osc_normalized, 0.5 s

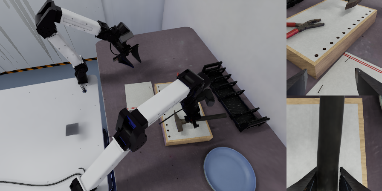R 483 -135 104, 26 -25 -93, -22 -96 19, 21. L 309 212 154, 48 -80 -37, -86 -52 1, 50. Camera 209 -374 719, 13 55 -82, 97 -23 0

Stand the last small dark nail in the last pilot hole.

[-0.003, 0.001, -0.149, -0.004, 0.000, -0.001, 0.63, 0.000, 0.000, 0.000, 0.000, 0.000, 0.000, -0.13]
